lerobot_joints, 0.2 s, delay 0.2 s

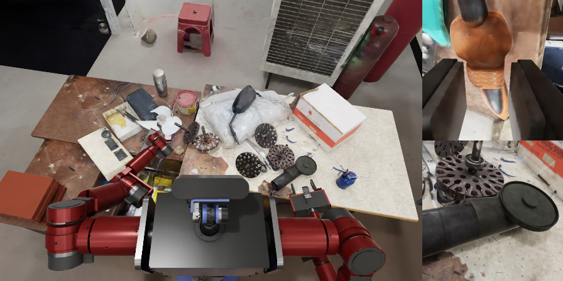R joints 51 -93 78 115 -51 -14 -154, 286 -432 159, 92 0 -38, 12 -95 29, 78. L joints -123 -107 119 -41 26 75 67, 567 364 12, 30 38 -87, -93 33 -18, 22. Camera -141 4 1255, 52 -1 -85, 0 -100 1
{"right_j1.pos": 51.5, "right_j2.pos": -92.7, "right_j3.pos": 78.0, "right_j4.pos": 115.1, "right_j5.pos": -51.3, "right_j6.pos": -14.2, "right_j7.pos": -153.8, "right_grip.pos": 100, "left_j1.pos": -122.6, "left_j2.pos": -106.5, "left_j3.pos": 119.5, "left_j4.pos": -40.7, "left_j5.pos": 26.5, "left_j6.pos": 75.0, "left_j7.pos": 67.4, "left_grip.pos": 28}

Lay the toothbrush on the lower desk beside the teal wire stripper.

{"right_j1.pos": 51.5, "right_j2.pos": -92.7, "right_j3.pos": 78.0, "right_j4.pos": 115.1, "right_j5.pos": -51.3, "right_j6.pos": -14.2, "right_j7.pos": -153.8, "right_grip.pos": 100, "left_j1.pos": -123.6, "left_j2.pos": -106.9, "left_j3.pos": 119.9, "left_j4.pos": -35.3, "left_j5.pos": 26.5, "left_j6.pos": 71.2, "left_j7.pos": 65.2, "left_grip.pos": 21}
